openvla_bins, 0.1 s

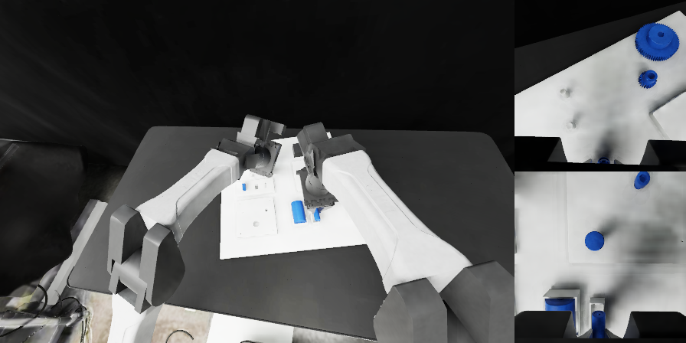R 155 103 574, 10 37 93, 99 -12 -6, 11. L 32 -3 692, 38 -4 92, 88 33 -34, 24. Camera 598, -12 -54 -83

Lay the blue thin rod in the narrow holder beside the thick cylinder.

128 129 130 127 128 128 0 128 128 128 128 128 128 85
